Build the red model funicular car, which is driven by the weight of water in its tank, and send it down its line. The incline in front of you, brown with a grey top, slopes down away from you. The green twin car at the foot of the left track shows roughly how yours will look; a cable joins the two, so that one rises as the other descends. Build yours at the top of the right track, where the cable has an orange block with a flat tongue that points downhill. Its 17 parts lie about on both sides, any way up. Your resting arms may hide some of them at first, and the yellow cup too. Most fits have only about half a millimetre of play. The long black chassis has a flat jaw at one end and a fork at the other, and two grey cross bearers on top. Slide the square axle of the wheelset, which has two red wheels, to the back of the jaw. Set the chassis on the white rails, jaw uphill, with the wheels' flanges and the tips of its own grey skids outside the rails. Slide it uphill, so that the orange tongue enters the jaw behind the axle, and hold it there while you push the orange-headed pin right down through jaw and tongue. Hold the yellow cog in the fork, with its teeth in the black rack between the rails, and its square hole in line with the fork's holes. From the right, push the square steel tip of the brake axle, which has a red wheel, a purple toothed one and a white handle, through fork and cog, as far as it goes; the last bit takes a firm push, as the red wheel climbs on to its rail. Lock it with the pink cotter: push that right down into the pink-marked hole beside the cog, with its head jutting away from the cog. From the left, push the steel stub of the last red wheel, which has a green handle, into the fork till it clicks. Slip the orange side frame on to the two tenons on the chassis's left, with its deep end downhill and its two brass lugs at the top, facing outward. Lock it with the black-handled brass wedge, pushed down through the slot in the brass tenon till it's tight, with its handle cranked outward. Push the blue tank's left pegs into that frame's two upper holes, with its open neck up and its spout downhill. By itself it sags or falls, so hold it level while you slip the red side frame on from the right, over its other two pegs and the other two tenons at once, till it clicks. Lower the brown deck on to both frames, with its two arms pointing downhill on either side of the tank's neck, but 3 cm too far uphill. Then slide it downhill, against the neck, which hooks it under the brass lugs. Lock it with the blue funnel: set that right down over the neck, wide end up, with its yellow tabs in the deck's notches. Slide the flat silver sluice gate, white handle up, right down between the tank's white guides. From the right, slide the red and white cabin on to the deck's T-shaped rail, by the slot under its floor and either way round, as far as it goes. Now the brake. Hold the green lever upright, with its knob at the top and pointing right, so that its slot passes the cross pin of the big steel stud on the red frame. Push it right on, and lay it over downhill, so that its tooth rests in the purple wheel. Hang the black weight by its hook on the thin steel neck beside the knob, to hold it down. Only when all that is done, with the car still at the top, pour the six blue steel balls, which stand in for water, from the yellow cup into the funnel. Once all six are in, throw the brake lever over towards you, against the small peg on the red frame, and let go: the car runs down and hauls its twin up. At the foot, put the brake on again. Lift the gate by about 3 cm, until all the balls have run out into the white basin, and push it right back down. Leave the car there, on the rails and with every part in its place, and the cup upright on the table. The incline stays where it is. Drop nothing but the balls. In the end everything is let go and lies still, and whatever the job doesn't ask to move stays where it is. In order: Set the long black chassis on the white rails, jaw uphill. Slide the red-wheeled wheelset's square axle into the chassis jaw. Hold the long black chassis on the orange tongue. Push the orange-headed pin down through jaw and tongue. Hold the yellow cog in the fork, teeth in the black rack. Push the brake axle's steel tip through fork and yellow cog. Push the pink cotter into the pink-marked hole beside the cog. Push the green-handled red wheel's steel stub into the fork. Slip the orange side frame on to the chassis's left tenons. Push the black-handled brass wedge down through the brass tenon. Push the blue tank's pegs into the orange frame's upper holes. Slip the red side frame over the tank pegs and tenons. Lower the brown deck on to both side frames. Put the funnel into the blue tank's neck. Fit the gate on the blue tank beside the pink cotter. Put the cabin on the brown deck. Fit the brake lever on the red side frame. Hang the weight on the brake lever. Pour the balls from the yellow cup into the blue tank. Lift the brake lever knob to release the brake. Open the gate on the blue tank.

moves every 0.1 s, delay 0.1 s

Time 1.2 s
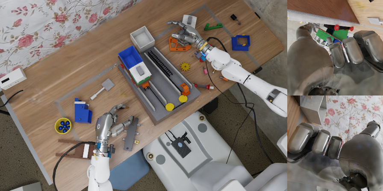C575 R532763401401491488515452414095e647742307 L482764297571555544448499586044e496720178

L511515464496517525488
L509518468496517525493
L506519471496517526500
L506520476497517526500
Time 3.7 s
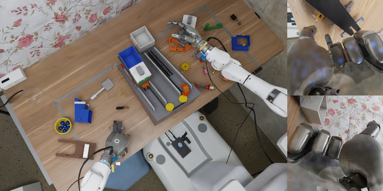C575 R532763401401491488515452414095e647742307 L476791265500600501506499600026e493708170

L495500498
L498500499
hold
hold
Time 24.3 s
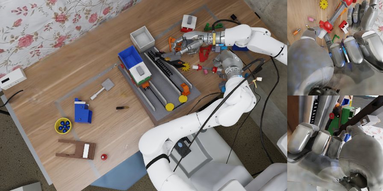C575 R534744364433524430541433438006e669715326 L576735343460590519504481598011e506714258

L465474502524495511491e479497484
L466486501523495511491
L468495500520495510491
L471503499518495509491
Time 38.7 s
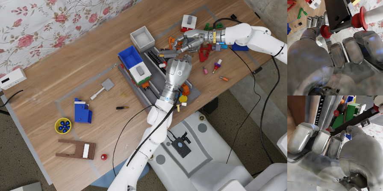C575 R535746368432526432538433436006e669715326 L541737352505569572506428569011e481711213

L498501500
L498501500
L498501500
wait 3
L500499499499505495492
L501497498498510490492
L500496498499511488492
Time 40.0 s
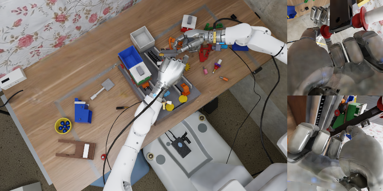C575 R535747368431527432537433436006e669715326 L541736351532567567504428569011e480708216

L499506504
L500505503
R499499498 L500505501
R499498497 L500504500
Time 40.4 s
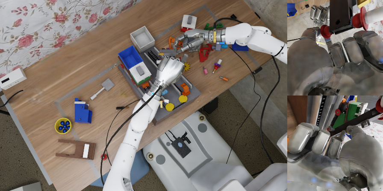C575 R536747369431527433537433435006e669715326 L541736352535566567504428569011e480709218

R499498497 L500504500
R498498497 L500504500
R499498497 L500504500
R499498497 L500503500
R499498497 L500503500
R499498497 L500503500
R499498497 L500504500
R499499497 L500504500
R499499497 L500504500
R499499497 L500504500
R499499497 L500504500
R499499497 L500505503499502498492
R499499497 L500506505499503497492
R498498497 L499507507498503496492
R498497495 L500508508498503496492
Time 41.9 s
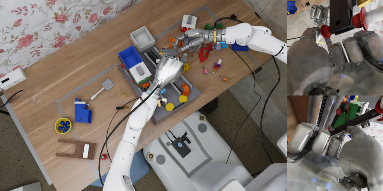C575 R536748370431528433536433435006e669715326 L541736353539565566504428569011e481709220

R497496494 L500507506498501498492
R496495492 L501506503
R495495490499498502497 L501506501
R495495490499498502497 L501506500
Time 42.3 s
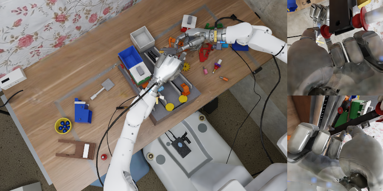C575 R537748371430529434534433434006e669715326 L541737355542564564503428569011e482710223

R495495490499498502497 L501506500
R495494490499497502497 L501506500
R495494490499497502497 L501506500
R495494490499498502497 L501506500
R495494490499498502497 L501506500
R495494490499498502497 L501506500
R495495490499497502497 L501506500
R495495490499497502497 L501506500
R495494490499498502497 L501506500
R495494490499498502497 L501506500
R495494490499498502497 L501506500
R495495490498498502497 L501504498499504496492
R495495490498498502497 L501502496499508491492
R495495491499498502497 L501503498499506494492
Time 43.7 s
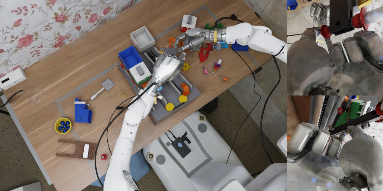C575 R536748369431527433536432435006e669715326 L540736354549561562502428569011e482710224

R497497495 L503504500
R497497495 L504504500
R497497495 L504504499
R497496495 L504504499
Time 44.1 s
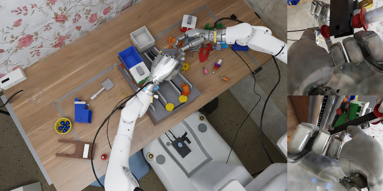C575 R536748370431528433535433435006e669715326 L540736354551560561502428569011e482710226

R497496495 L504504499
R497496495 L504504499
R497496495 L504504499
R497496495 L504504499
R497496495 L504504499
R497496495 L504504499
R497496495 L504504499
R497496495 L504504499
R497496495 L504504499499495506492
R497496495 L503504499499489511492
R497497494 L502503498500486513492
R497498495 L498503498500485513492
R499500497 L496502499500485514492
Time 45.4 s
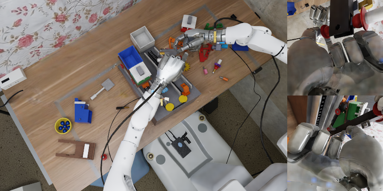C575 R535746369431527433537433435005e669715326 L543737354530567568504428569011e481710218

R500501498 L493501500500484514492
R501502499 L494500501500484513492
R501503499 L495500500500484512492
R501503498 L496501500500485512492
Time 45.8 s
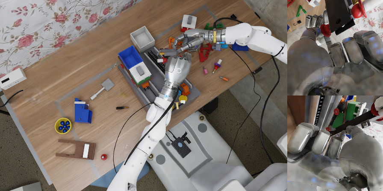C575 R535746369431527433537434435004e669715326 L541736354504569572504428569011e482712215

R501503498 L498501500500485512492
R500503498 L500501500500491506492
R500503497 L501502500
R501503497 L501502500
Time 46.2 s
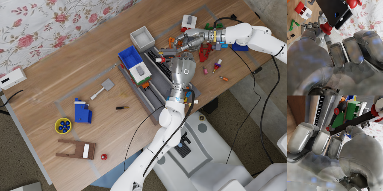C575 R535746369431527433537434435004e669715326 L540736354484568572503428569011e484715216

R501503497 L501502500
R500503497
R500503497
R501503497
R500503497
R500503497
R500503497
R500503497
R501503497
R501503497
R500503497 L501500498497505494492
R500503497 L501498497495509488492
R500501497 L499498500497507493492
R501503502 L500498504501503499492
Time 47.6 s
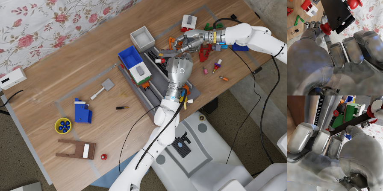C575 R535746367431526432538433436004e669715326 L540737353496573569501431573010e482713214

R502504503 L501499503
R501504501 L502501504
R501503500 L502503504
R500502499 L502503504500500501492
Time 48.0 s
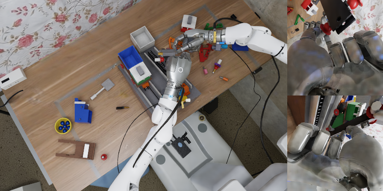C575 R535746369431526433537433436004e669715326 L539738355497572569501431572010e482712215

R500500498 L502501502
R499500497 L502500501
R499499497 L502499501
R499499497 L502499501
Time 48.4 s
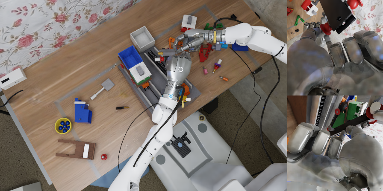C575 R536747369431527433536433435004e669715326 L539739355496572569502431572010e482713215

R499499497 L502499501
R499499497 L502499501
R499499497 L502499500
R499499497 L502499500
R499499497 L502499500
R499499497 L502499500
R499499497 L502499500
R499499497 L502499500
R499499497 L502499500
R499499497 L501499500500500500514
R499499497
R499499497 L501499500500500500512
L505499499
R500499502 L505495494500501500508
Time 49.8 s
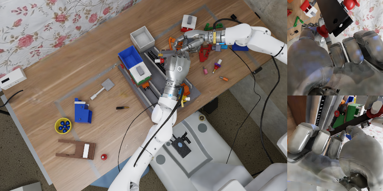C575 R535747367432526432537433436004e669715326 L538739356495572569501431572021e482712215

R500499502 L504490490500501500507
R500499502 L503483483
L503478478
L503485485
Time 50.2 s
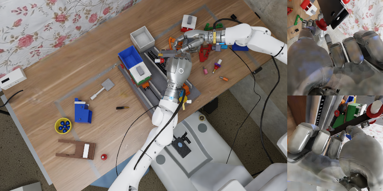C575 R535747368431526432537433436004e669715326 L539734351495572569502431572027e481711212

L503495494
L502501498
L502501498
L502501498
L502501499
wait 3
R501502499502497500499
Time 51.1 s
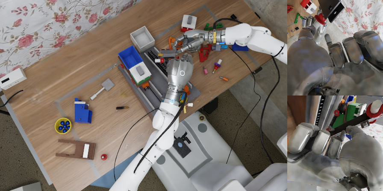C575 R535747368431526432537433436004e669715326 L539731349495572569502431572027e480709210

R501505497504495501499
R501512494508489502499
R502517490512484503499
R502522489515481504499
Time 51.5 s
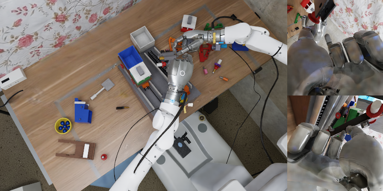C575 R536750365441533426549442435004e666716327 L539731349495572569502431572027e480709210

R502524489516480505499
R502522491514482504499
R502518493512485503499
R501512496510488503499
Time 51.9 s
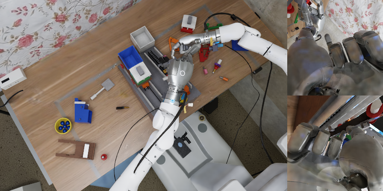C575 R537759361459546421569459440004e658720329 L539731349495572569502431572027e480709210

R500510497507491502499
R500507499505494501499
R500504500503497500499
hold
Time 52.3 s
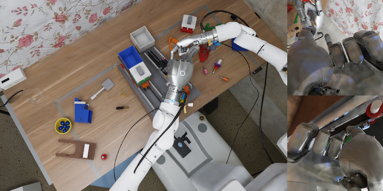C575 R537761359465551421575465444004e653721330 L539731349495572569502431572027e480709210

hold
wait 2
R501504498499502499499
R502507498498504497499
R504509496498503498499
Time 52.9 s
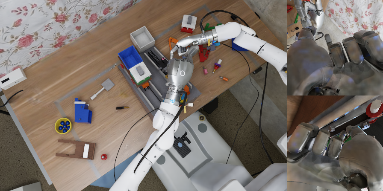C575 R537763359464551422573463443004e654721330 L539731349495572569502431572027e480709210

R504508496
R504504495
R505502494
R506499492
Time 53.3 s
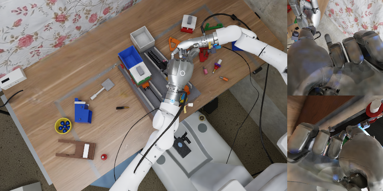C575 R538764358463550422573463442004e656721329 L539731349495572569502431572027e480709210

R506498491
R506498492
R506498492
R505499494
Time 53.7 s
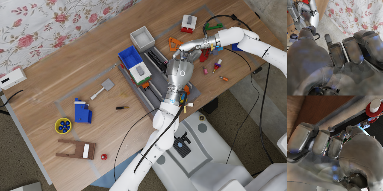C575 R540763355463550422573463442004e660720327 L539731349495572569502431572027e480709210

R505499494
R505499494
R505499494
R503500495
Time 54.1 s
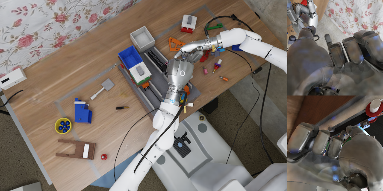C575 R541762353463550422572463442004e662720327 L539731349495572569502431572027e480709210

R502500496
R501501497
R502501497
R502501497
